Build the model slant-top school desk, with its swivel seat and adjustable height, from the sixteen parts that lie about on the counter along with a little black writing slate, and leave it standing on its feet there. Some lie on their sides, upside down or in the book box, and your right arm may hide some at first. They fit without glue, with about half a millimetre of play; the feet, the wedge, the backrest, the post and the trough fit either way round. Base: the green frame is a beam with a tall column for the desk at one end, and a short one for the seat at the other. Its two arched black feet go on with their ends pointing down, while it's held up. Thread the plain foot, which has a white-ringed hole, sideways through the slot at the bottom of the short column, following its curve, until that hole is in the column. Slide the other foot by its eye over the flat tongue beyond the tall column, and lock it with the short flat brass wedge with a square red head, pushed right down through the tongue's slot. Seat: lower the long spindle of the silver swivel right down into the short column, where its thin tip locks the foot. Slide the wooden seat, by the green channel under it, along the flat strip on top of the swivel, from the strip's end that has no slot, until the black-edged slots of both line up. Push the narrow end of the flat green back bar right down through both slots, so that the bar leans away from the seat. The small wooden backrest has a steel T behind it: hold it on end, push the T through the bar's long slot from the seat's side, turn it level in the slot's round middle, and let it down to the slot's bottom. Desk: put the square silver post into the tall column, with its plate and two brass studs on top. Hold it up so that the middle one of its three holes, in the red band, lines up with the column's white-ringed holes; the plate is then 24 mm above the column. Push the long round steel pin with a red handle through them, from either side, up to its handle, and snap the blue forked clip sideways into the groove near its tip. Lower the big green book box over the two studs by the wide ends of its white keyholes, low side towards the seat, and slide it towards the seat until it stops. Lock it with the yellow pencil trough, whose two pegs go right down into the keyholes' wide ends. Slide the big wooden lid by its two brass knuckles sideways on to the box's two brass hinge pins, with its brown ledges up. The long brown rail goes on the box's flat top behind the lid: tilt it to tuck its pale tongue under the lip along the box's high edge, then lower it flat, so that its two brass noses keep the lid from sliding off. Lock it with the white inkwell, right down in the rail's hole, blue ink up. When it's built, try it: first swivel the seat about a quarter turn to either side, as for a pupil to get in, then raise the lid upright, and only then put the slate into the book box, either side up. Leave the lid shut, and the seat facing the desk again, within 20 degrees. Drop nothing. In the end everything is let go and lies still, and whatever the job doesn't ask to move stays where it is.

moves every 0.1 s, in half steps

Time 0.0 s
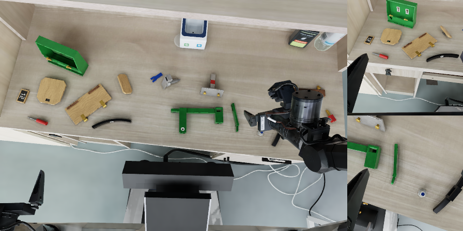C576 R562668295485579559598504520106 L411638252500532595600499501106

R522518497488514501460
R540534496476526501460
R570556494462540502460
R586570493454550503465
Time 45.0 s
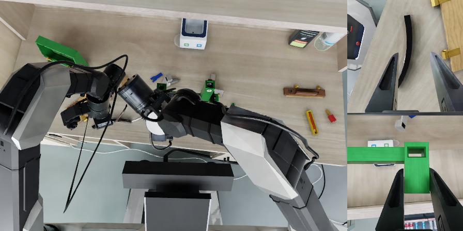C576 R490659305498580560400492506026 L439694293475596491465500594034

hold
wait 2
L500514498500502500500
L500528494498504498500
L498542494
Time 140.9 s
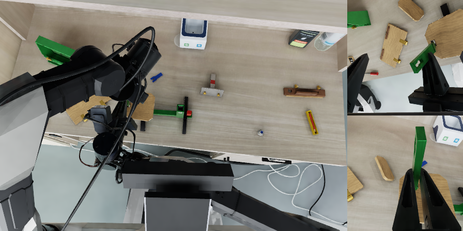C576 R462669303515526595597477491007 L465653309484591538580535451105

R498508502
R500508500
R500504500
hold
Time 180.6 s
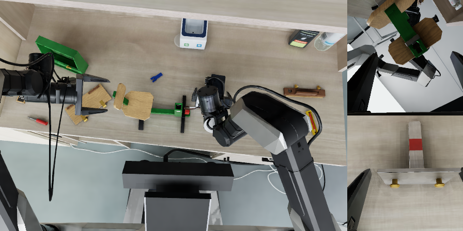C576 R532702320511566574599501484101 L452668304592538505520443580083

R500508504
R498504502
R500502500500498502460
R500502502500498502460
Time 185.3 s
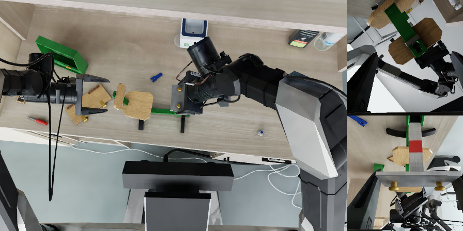C576 R501664300451587505491501400076 L452668304592538505520443580083

R502506502
R502506500
R502504500
R502504500
R502504500
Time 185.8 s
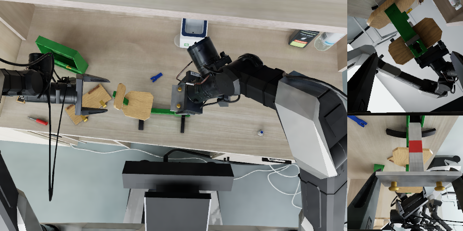C576 R501665300450587505491501400076 L452668304592538505520443580083

hold
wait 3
R500502500
R500504500
R502506500
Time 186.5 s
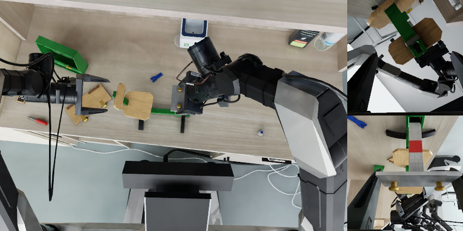C576 R502665300451587504491500400076 L452668304592538505520443580082

R500506500
R500504500
hold
hold
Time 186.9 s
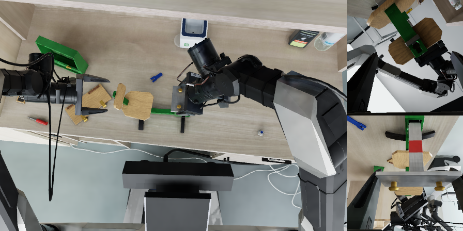C576 R502666300451587504491500400076 L452668304592538505520443580082

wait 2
R496500498502498500490
R494500496502496500490
R496504498
R500510500
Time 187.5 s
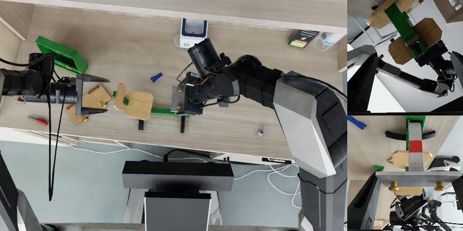C576 R501666300450587505492501400076 L452668304592538505520443580082

R500514502
R500516500
R500514500
R500516500
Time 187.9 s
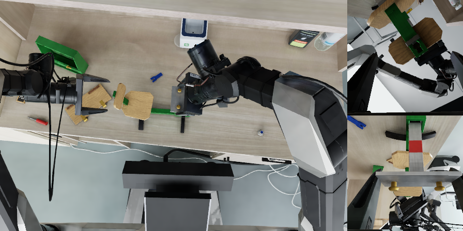C576 R501667300450586505492501400076 L452668304592538505520443580082

R500522500
R500524500
R500530500
R500536498
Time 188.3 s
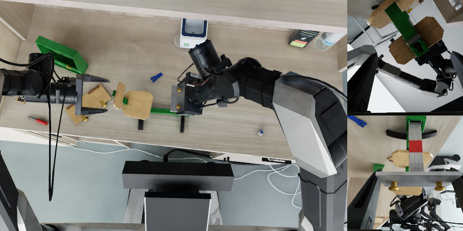C576 R501667301448585506492502400076 L452668304592538505520443580082

R500500500500500500490
R500500500
hold
hold
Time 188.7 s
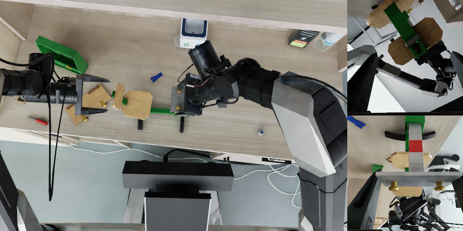C576 R501668300449586505492501400076 L452668304592538505520443580082

hold
hold
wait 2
R498494500
R498488498
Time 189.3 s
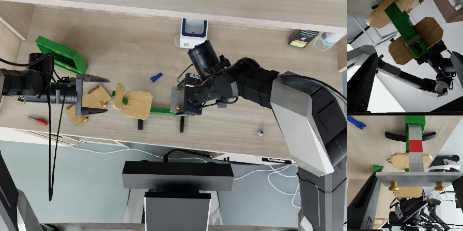C576 R501668300449586505492501400076 L452668304592538505520443580082

R498488500
R500484502500502498490
R500480502
R498486502
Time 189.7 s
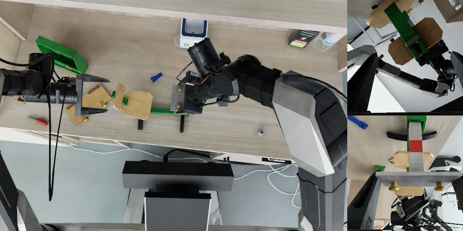C576 R501667301450587505491501400076 L452668304592538505520443580082

R496492500
R496496498
R496496496
R496496496
R498496498
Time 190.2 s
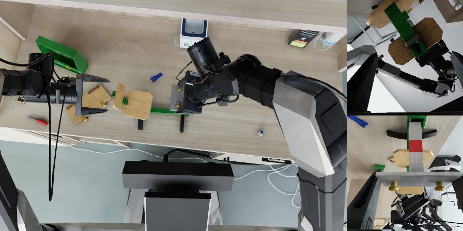C576 R501666301450586505491501400076 L452668304592538505520443580082

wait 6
R500502498500498500490
R498502498500496500490
R500504498
R498506498498496500490
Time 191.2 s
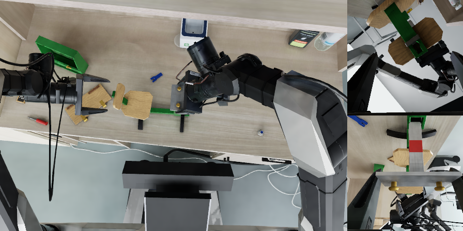C576 R501665301450586505492501400076 L452668304592538505520443580082

R500508496
R500506500
R500506500
R500504500
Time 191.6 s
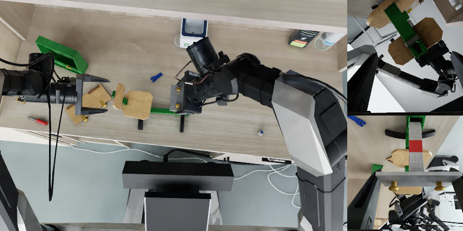C576 R501666301450586504493501400076 L452668304592538505520443580082

R502504500
hold
hold
hold
R502502498500504500490
